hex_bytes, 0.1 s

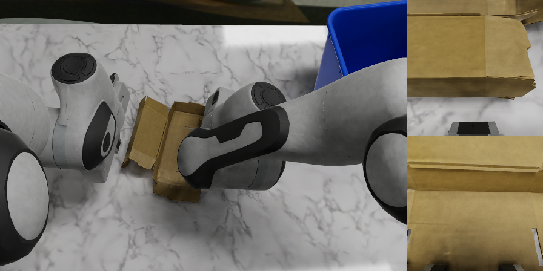R -13 943 422, -43 90 8, 19 0 98, 36. L -183 900 413, 5 100 -1, -17 0 -98, 0. Camera 958, 0 90 43, 100 0 0

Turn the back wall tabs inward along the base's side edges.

80080080080080080088E80D8297AC80A8097FFFFF
